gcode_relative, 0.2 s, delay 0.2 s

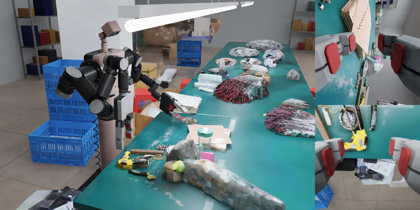R 333 -420 165, -2 1 -100, 2 -100 -1, 106. L 488 214 89, 82 -53 -21, 17 -12 98, 55. Camera 952 -1615 859, -32 88 -34, 94 34 0

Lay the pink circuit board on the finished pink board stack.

T2 G91 G1 X-0.6 Y-0.2 Z0.7 A0.0 B0.0 C0.0 S54.3
